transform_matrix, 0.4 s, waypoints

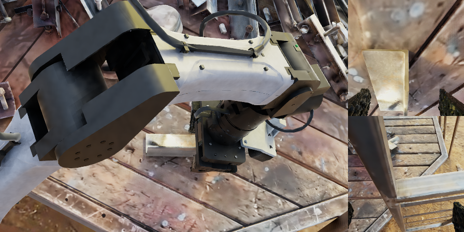R 281 -273 310, 82 1 -57, 1 -100 0, 94. L 301 14 32, -13 22 -97, -86 -51 0, 67. Camera 1 -5 713, 43 10 -90, 48 -87 13
right matrix: 0.568 0.010 0.823 0.281 0.002 -1.000 0.011 -0.273 0.823 -0.004 -0.568 0.310; gripper: 0.094
left matrix: 0.488 -0.863 -0.130 0.301 -0.835 -0.505 0.218 0.014 -0.254 0.002 -0.967 0.032; gripper: 0.067

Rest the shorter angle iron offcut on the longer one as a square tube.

right matrix: 0.567 0.011 0.823 0.281 0.002 -1.000 0.011 -0.273 0.823 -0.004 -0.567 0.310
left matrix: 0.708 -0.657 -0.259 0.291 -0.639 -0.752 0.162 0.031 -0.302 0.051 -0.952 0.082
